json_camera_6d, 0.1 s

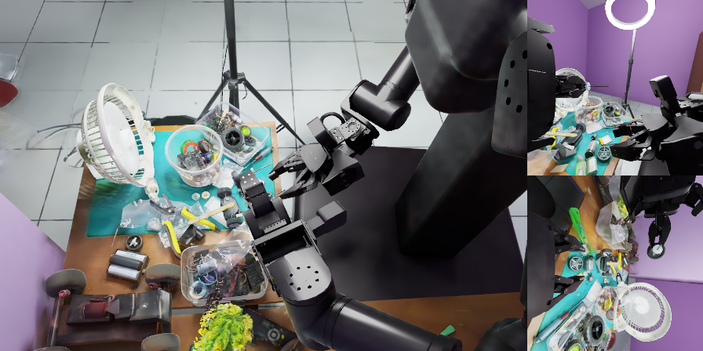R 34 23 968, -84 52 15, -39 -78 49, 48. L -35 6 813, -39 -72 57, 13 58 81, 1. Camera 889, 0 -53 -85
{"right": {"position": [0.034, 0.023, 0.968], "rotation": [-0.374, -0.355, -0.857, -0.395, -0.775, 0.494], "gripper": 0.048}, "left": {"position": [-0.035, 0.006, 0.813], "rotation": [0.913, -0.385, 0.132, 0.126, 0.576, 0.808], "gripper": 0.001}}

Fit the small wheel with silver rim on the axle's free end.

{"right": {"position": [0.034, 0.023, 0.968], "rotation": [-0.371, -0.353, -0.859, -0.399, -0.775, 0.491], "gripper": 0.049}, "left": {"position": [-0.045, -0.002, 0.820], "rotation": [0.966, -0.241, 0.092, 0.085, 0.634, 0.769], "gripper": 0.000}}
